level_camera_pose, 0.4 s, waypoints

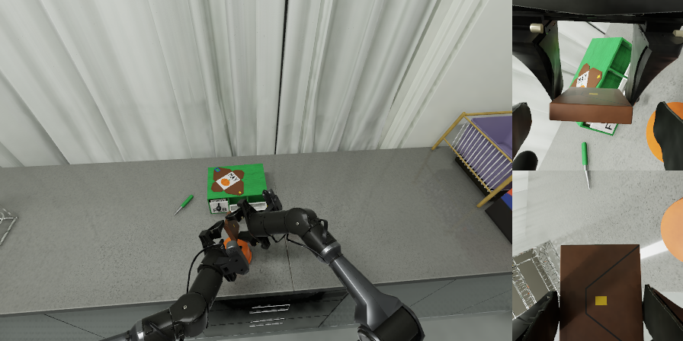R -59 639 361, -77 57 27, 43 79 -43, 58. L -72 629 321, 26 33 91, 42 81 -41, 86. Camera 854, 0 75 66, 100 0 0
R485660340423557527543579457058 L482657330526533591542581459086

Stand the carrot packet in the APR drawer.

R485660340423557527543579457051 L482657332526532591543581459086
